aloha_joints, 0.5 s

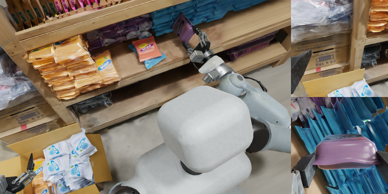R joints -102 40 59 139 -11 -16 4, 470 -312 662, 99 10 13, -8 -41 91, 75. L joints 129 -53 -124 -119 -67 32 56, 300 455 686, 89 -37 -26, -39 -92 -2, 101. Camera -57 180 1458, 39 -22 -90, -49 -87 0
[2.258, -0.929, -2.162, -2.084, -1.177, 0.557, 0.974, 1.00, -1.781, 0.690, 1.024, 2.430, -0.186, -0.285, 0.062, 0.74]

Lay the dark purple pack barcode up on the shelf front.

[2.258, -0.929, -2.162, -2.084, -1.177, 0.557, 0.974, 1.00, -2.077, 0.445, 1.181, 2.434, -1.045, -0.473, -0.090, 0.34]
